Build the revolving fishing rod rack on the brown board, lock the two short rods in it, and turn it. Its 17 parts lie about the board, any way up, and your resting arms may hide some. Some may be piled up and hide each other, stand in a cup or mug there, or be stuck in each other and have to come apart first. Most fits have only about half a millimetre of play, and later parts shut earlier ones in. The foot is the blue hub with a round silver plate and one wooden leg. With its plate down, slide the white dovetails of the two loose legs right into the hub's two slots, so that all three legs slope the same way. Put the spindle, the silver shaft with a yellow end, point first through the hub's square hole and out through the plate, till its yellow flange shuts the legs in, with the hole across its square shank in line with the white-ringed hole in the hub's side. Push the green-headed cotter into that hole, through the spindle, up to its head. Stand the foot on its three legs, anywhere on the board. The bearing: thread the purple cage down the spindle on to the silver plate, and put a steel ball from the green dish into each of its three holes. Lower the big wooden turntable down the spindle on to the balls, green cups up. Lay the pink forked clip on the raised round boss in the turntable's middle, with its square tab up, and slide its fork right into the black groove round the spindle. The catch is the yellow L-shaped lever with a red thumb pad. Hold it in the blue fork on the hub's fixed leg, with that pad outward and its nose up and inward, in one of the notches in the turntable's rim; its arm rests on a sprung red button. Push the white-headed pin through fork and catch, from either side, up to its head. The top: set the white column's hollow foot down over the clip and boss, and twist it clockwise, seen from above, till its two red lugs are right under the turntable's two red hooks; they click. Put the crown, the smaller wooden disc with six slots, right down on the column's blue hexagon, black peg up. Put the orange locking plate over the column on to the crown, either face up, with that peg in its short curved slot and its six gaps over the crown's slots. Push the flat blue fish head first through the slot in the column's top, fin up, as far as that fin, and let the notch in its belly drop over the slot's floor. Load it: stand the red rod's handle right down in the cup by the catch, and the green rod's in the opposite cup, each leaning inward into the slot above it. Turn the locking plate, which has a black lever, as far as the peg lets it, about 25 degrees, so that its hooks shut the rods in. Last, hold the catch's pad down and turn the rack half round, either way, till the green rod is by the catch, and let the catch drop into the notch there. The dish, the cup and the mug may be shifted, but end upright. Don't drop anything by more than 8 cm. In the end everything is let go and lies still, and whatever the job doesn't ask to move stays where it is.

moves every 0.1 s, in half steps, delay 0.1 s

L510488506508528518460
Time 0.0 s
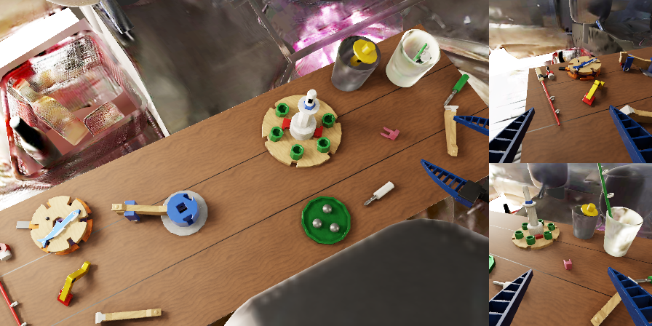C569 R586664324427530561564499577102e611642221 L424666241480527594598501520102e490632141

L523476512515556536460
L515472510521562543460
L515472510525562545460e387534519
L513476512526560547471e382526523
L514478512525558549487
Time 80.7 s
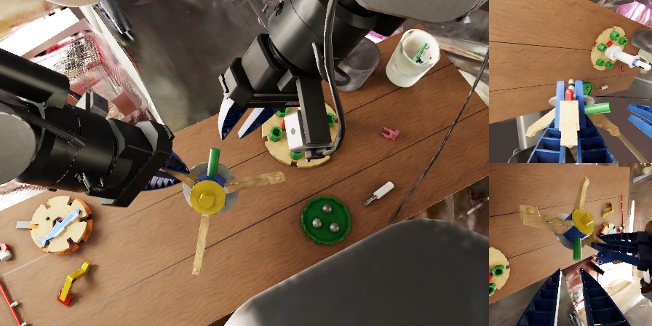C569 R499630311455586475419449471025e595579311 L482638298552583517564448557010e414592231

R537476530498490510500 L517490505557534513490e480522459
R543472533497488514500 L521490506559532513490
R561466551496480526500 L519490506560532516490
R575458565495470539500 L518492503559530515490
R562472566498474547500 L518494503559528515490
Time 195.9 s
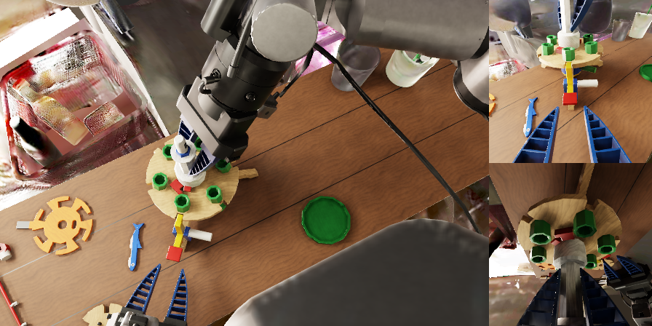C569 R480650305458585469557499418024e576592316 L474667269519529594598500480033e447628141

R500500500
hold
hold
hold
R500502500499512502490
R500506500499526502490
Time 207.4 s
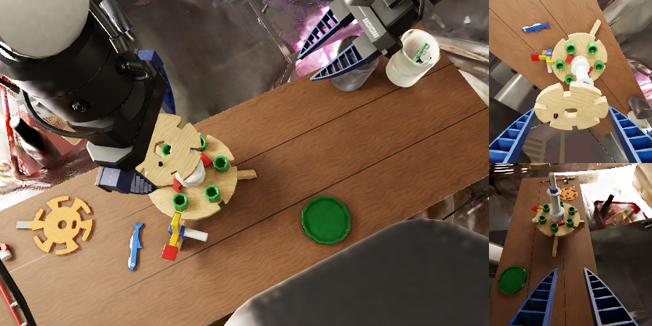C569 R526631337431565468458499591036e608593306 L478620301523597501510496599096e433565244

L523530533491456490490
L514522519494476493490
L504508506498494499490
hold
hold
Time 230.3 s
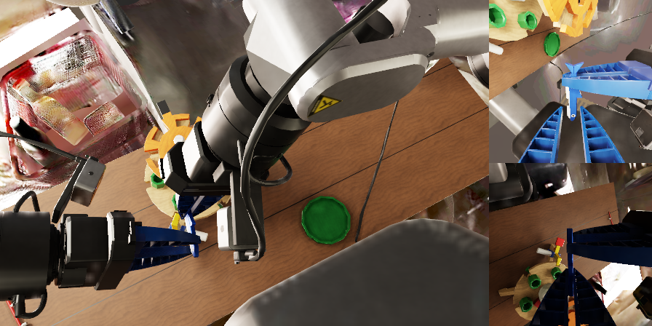C569 R484633283458587473413453485005e576582316 L488628271588546513541414530024e405592201

hold
L481490499
L461480495
L430484523504492510526
L409494549508484518526
R507500505494522489496e500474496 L400510582516474530515
R514500508485544479496e494462493 L400524602524470538500
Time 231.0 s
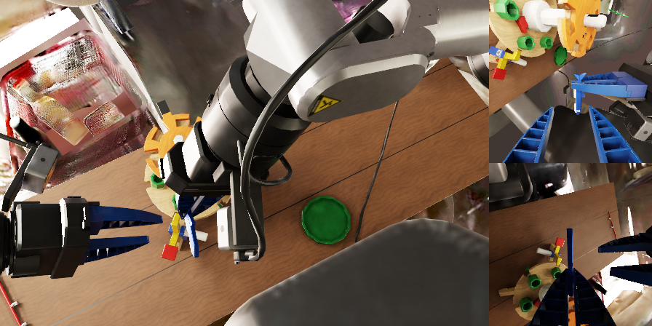C569 R484633283459587473412455489005e576581316 L473626277582554522547417529049e405589198

R514498512486552475496 L409534612533466541500e499506502
R513500510486552475496 L414540612540464544500e500512496
R513498505488548478496 L433542602553472545500
R513498505488548478496 L440544594561476546500
R511498505489548478496 L463546569563486541500
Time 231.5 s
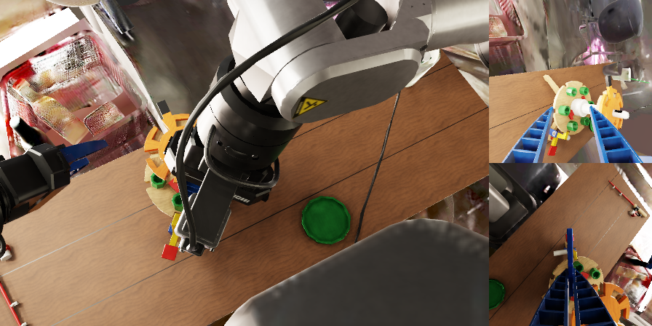C569 R488633285467592478410476536005e574574314 L449635307544562565570431517049e405590197

R511500505491548479496e487462488 L481538542548496530500
R507500503496528490496e496464488 L498528521537502521500
R506498507496530490496 L514524514543512522500e502578484
R510500506492544482496 L524526510551520527500e510612476
R511498505493550480496 L542528491555532529500
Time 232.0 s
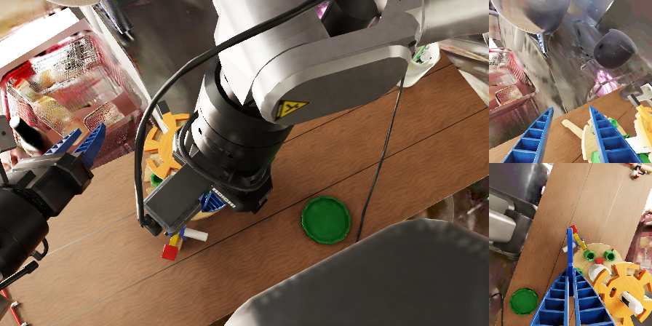C569 R490633286473595482427492568005e571567312 L446641317531535588587452488049e405599194

R511498505494552483496 L557524476554544531500
R510498506494552483496 L582520453541552532500
R509500506494552483496e484472487 L601514437531554536500
R507500505496552483496e482472486 L607500438521548532500
R509498506498550484496 L606496442511540526500
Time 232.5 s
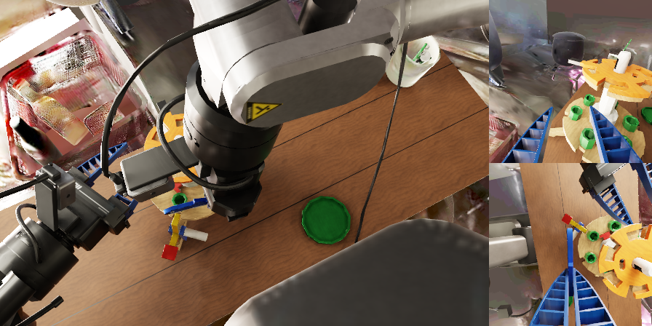C569 R493633287482598487468506595005e567561310 L465645307561514578580491440049e406607195

R509498506500548485496 L564494465505522513500
R506500507499548487496 L520496489501506503500e501502498
R505500504498544488496
R506500507500542489496
R504498506500540489496 L504500500
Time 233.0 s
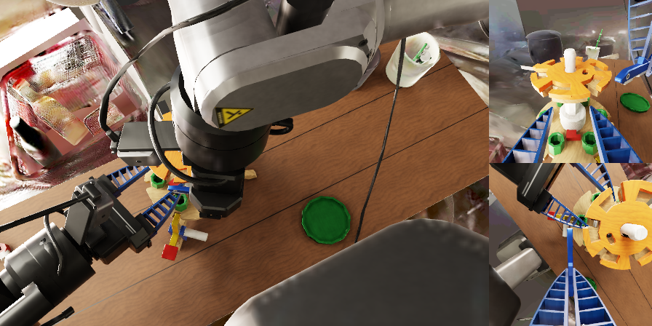C569 R494632288490599492513509599005e563557307 L475645301569517570571500430049e405605196

R504498506502540490496
R504500506502540490496
R504500506501538492496e487504499
R501500509503538493496e487504501
R497500507503536493496
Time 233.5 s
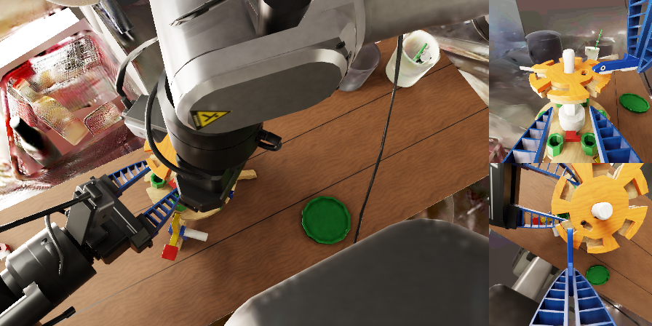C569 R496632290496600496548505587005e560555305 L476645301569517570571500430049e405605196

R495500511503536493496
R492500514503538493496
R496500509502522496496
hold
hold
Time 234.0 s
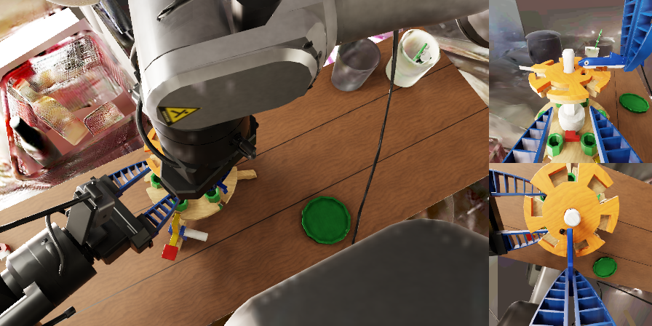C569 R494632292501600499570500572005e556555304 L476645301569517570571499430049e405605196

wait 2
R501498503 L509502510
R505498504498500499496 L518502520
R503500503 L523504524
L520506525
L520506525
